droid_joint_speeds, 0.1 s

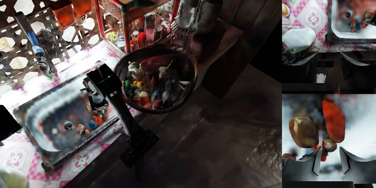R joints -5 132 71 -22 0 17, 363 -229 -106, 12 -1 -99, -37 -93 -4, 49. L joints -14 87 110 -87 -6 -12, 280 152 311, 45 0 -90, 0 -100 0, 59. Camera -199 -4 941, 38 -39 -84, -70 -71 2

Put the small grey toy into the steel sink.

[0.01, -0.33, -0.04, -0.23, 0.00, 0.01, 0.43, 0.00, 0.00, 0.00, 0.00, 0.00, 0.00, 0.33]
